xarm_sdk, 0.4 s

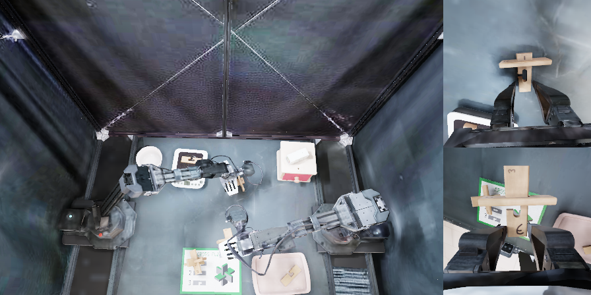R -116 -35 195, -1 27 -96, 24 -93 -27, 27. L 186 -24 14, 5 -17 -98, -95 -32 1, 38. Camera -222 7 1257, 43 0 -90, 2 -100 1
right.set_servo_cartesian([-115.6, -35.0, 194.6, -164.4, -3.3, 13.6])
right.set_gripper_position(355)
left.set_servo_cartesian([185.9, -24.4, 13.5, 179.6, -10.2, -71.1])
left.set_gripper_position(494)

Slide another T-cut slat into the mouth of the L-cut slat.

right.set_servo_cartesian([-115.6, -35.1, 194.5, -164.3, -3.3, 13.6])
right.set_gripper_position(0)
left.set_servo_cartesian([183.7, -18.3, -0.7, 179.8, -8.6, -70.8])
left.set_gripper_position(489)
